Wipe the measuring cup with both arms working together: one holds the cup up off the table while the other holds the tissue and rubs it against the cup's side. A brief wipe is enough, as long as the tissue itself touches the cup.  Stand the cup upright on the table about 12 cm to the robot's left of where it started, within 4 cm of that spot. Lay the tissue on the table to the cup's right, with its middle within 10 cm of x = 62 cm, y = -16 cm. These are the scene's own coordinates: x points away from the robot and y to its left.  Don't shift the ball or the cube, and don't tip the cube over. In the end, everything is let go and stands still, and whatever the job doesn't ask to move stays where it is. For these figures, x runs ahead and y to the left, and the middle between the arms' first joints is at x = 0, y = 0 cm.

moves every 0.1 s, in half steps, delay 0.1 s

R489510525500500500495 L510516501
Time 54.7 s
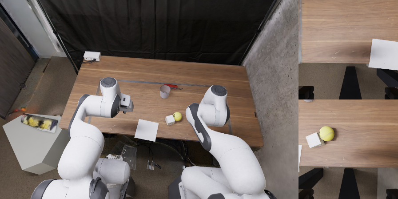C559 R580737363499600500600501494079e573650249 L457736371498600499600502492078e448650257

R475520551 L518532504500502500500
R476522549 L518532504
R477520548499502501496 L517532506500502500492
R479516549 L520532506501502499492
R469524562 L527544504
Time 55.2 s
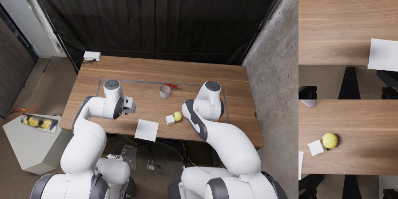C559 R575741373499600501600501494068e573646261 L460742372498600499600502490069e448649260

R467530566 L527546507500502500500
R470524564 L524542507500504500496
R472520559 L524540507
R472524562500500500493 L524544504500502497492
R470526564499500499493 L525542506501504499500
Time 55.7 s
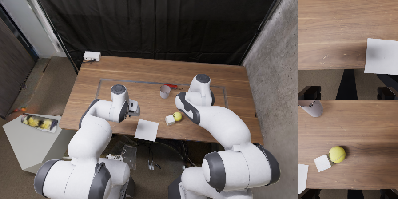C559 R567747388499600500600501494065e573644281 L466753373498600499599501488063e449646269

R472524562499500499495 L525542506
R472524562 L525542506500502500496
R475524562500502500496 L525544506
R473526561 L525542506499502499500
R470524564501500499492 L525542506501504499500
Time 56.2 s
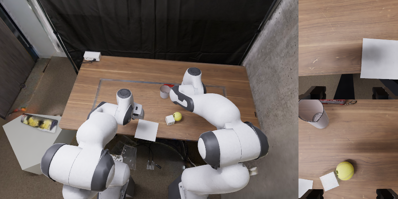C559 R560754403499600500600501493054e572646299 L472764374499600499599501485052e451644280

R470524564 L524540507
R470524561 L524542507500502500500
R473526561499502499494 L525544506499502499493
R473524564499502499494 L525542508500504500493
R472524562 L525540506
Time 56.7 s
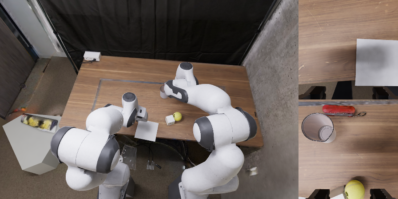C559 R553760419500600500600500493042e571652315 L478774375499600499598500482046e454644293

R472524559500500500496 L523538506500502500500
R477520551 L520534506
R483516542 L517528506501502499500
R486514534499500499507 L514522506
R489510525 L510516504
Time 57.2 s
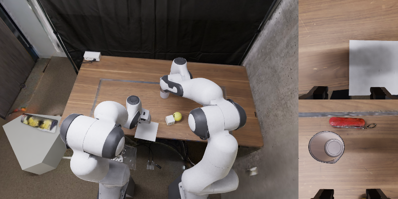C559 R547765431499600501600501493035e569659327 L483783376500600500598500480046e457646305

R490508521 L508514503500502500494
R493506518 L507512501500502500494
R494508517 L507510501
R496508516 L506510503500500500505
R494508514 L506510503
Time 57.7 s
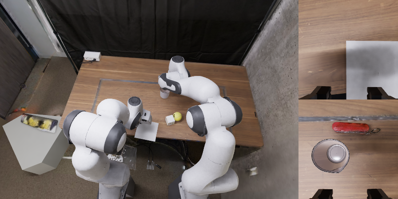C559 R545767436500600500600500493037e569663331 L484786376500600500598500479040e458647308

R494506514 L507510501
R494506514 L507508501
R499504510 L506504503
R501502504 L503502503
hold
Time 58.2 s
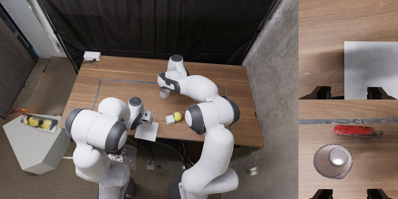C559 R543768438500600500600500493037e568665334 L485787377500600500598500479040e458648312

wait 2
R503528511 L501532507
R503554523 L503560517
R501548521 L501552516
R500544520 L500546517
R501540518 L503542514
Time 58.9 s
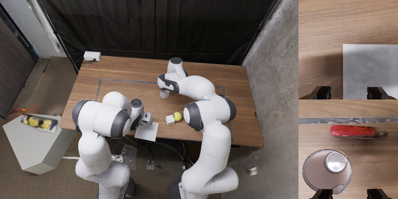C559 R544776441500600500600500493037e568670339 L485797379500600499598499479040e460652323

R501548518 L503552511
R503552514 L501544510
R500534506 L500522508
R500530503 L500516503
R499528504 L501518501
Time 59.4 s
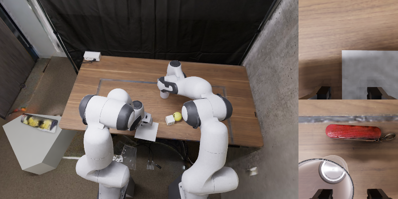C559 R544787444500600500600500493037e567676344 L486806381500600500598500479040e463658332

R501522504 L500514503
R500516503 L500508503
R500518503 L500508500
R500518503 L500510500
R500516503 L499508501
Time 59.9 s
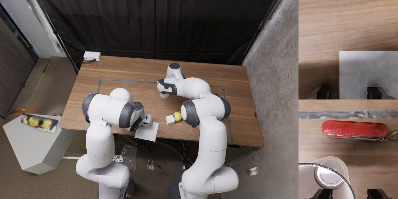C559 R544792444500600500600500493037e567678346 L486809381500600500598500479040e464660335

R500514503 L499510501
R500514503 L499510501
R500508503500502500462 L499510501499502501460
R501502501500502500462 L500508500499502501460
R499498501500500500476 L497508497499500501474
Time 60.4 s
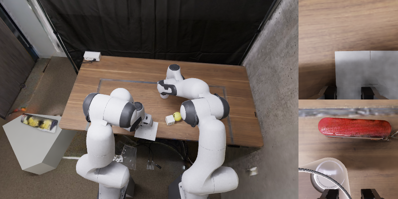C559 R544795444500600500600500493014e567680347 L486809382500600500598500479018e465660336

R500500500 L501504496500502500491
L501504496500500500491
L501504496499500501491
L501504496
L501504496
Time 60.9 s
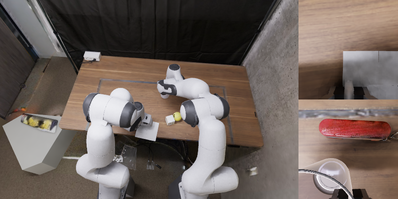C559 R544794444500600500600500493004e567680347 L486809382500600500598500479009e465660336

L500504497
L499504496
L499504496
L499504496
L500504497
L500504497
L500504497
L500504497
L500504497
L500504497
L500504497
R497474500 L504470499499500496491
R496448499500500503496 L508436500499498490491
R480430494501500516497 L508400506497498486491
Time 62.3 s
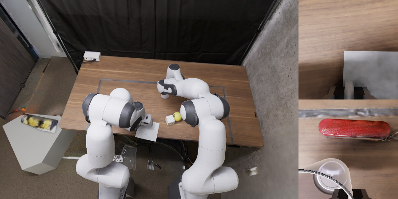C559 R544793444500600500600500493003e567679346 L487807382502600500598498479009e464659333

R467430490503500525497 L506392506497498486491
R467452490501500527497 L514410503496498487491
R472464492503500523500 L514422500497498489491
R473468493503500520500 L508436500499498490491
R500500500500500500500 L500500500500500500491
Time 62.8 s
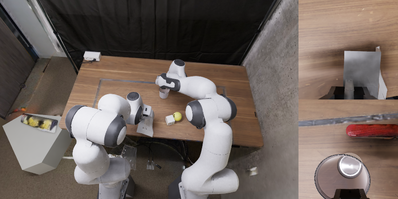C559 R537780443481598501598519493000e571673342 L489784383512599498598488482009e457648314

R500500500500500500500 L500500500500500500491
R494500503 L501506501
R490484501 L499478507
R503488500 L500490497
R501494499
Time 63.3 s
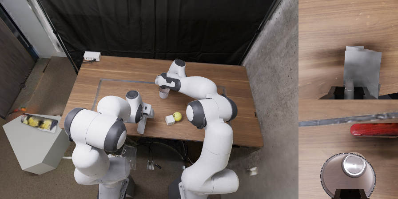C559 R536780443479598501598521493000e571673342 L490782383513599498597487482009e457647311

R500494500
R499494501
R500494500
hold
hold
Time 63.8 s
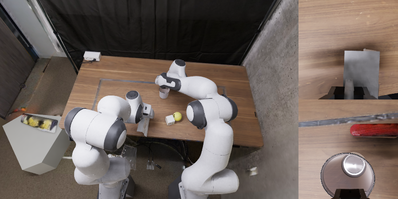C559 R536780443479598501598521493000e571672342 L490782383513599498597487482009e457647311

hold
hold
hold
hold
hold
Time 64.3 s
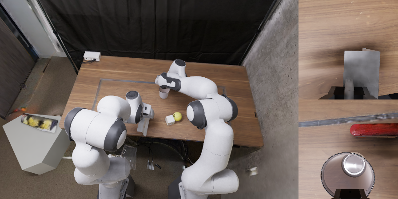C559 R536780443479598501598521493000e572672341 L490782383513599498597487482009e457647311

hold
R500500500500500500537
R500500500500500500537
R500500500500500500530
R500500500500500500508
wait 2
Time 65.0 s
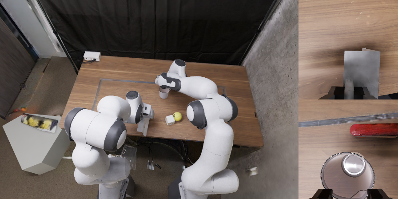C559 R536780443479598501598521493037e571672341 L490782383513599498597487482009e457647311

hold
R511502503499500490500
R523504506500500480500
R531510508499500473500
R531514508500500472500
R523530506499500482500
R508538506500500492500
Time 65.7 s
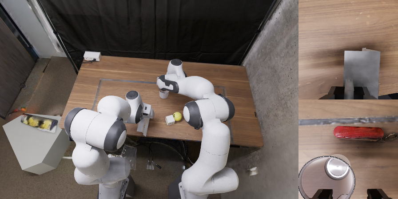C559 R543782443497600501600503493037e568673342 L490782383513599498597487482009e457647311

R501538504
R503524506
R500518503
R500516503
R500520503
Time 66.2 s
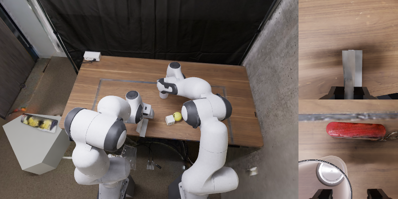C559 R543789443499600500600501493037e567676344 L490782383513599498597487482009e457647311

R500518506
R500516506
R500516503
R500512503
R500506503500500497463
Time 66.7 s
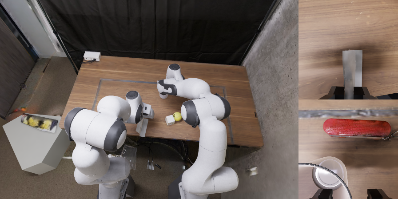C559 R543793444499600500600501493037e567678346 L490782383513599498597487482009e457647311

R500502503499500499463
R500502503499500499479
hold
R501504501
hold
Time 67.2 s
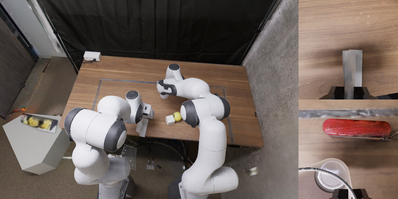C559 R543793444500600500600500493003e567679346 L490782383513599498597487482009e457647311

hold
hold
hold
hold
R493468499501500504497 L500464506499498493491
R487432496501500510497 L500430511497498486491
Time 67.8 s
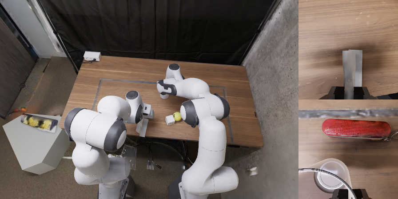C559 R543793444500600500600500493003e567678346 L490782384513599498597486482009e458647309

R470416490501500524497 L501398518497498480491
R462424484501500533497 L501400518496496479491
R455448486501500538497 L496414538496496476491
R455450489504500538497 L493422555496496473491
R459446490503500534497 L490448569496496476491
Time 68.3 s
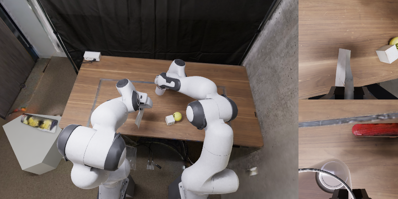C559 R534778442476597501597524493003e572671341 L489759390531595497594469486009e458644295

R467450487503500528497 L490470569496498479491
R470462487501500524497 L493486564497498483491
R470460490503500525497 L493488566497498483491
R469456492504500527497 L490490569497496486491
R472458492504500524497 L489498568497496486491
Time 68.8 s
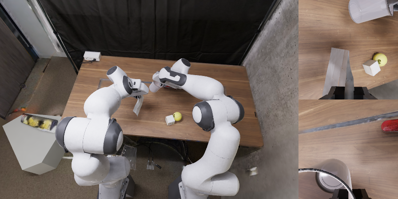C559 R525767440452588503588548493003e577668338 L487751407547588496588453490009e454646306

R472460489504500524497 L489502568497498486491
R469458489503500525497 L490500569497498486491
R470458490503500525497 L490500569497498486491
R480466492501498518497 L492502568497498486491
R484476493501500513497 L494502559497498489491
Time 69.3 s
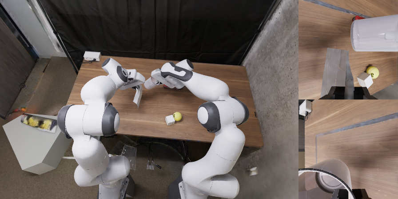C559 R517759439434575505575566494003e580666336 L484751424558581495581442493009e449650321

R489480494501500510497 L494500554497498492491
R490482493503500508497 L494502542499498493491
R496486496 L501502533
R500492497 L508502525
R501492499 L511504520499500499491
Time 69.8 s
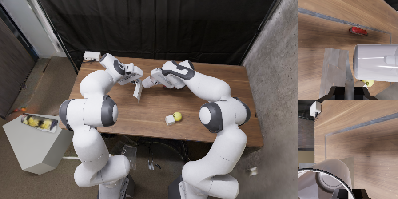C559 R514756438429570505570571494003e582666335 L484750435563577496577436494009e447655330

R501492499 L507504518
R501492499 L503504517
R501494499 L504504516
R500496497 L506504514
L506506514
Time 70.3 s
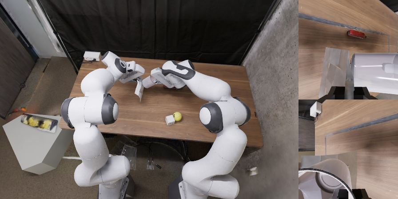C559 R514755438429570505570571495003e582665335 L486750438564576496576435494009e446657333

L501504510
L499504504
L497504500
L497504500
L497504500
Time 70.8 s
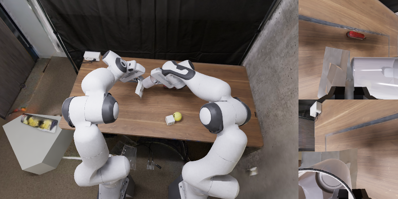C559 R514755437429570505570571495003e582665334 L487750440564576496576436494009e447658334

L499504501
hold
hold
hold
hold
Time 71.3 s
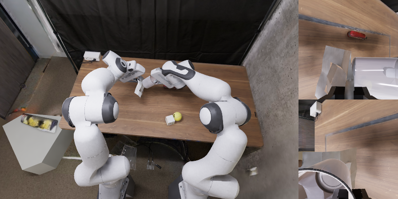C559 R514755437429570505570571495003e582665334 L486751440564577495577436495009e447658335

hold
L521488499
L542476497
L555460496
L548452494
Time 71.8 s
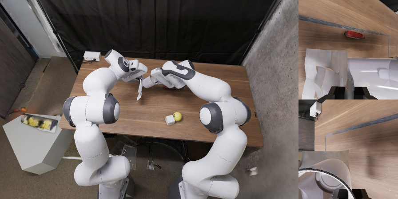C559 R515755438429570506570571495003e582665334 L491748440563577496577437494009e448657334

R490504496 L554446492
R484506496 L559446492
R489506497 L527482496
L480520500
L458540503
